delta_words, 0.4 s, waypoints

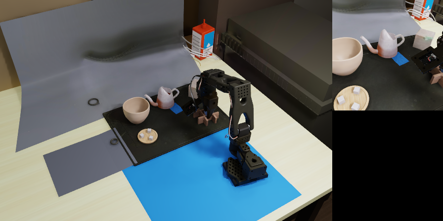R 126 731 819, 2 100 -2, 39 -3 -92, 2. Camera 758, 0 66 75, 100 0 0

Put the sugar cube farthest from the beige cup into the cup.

R right 1 down 4 near 3 tipnear 1 tipright 1 open 15
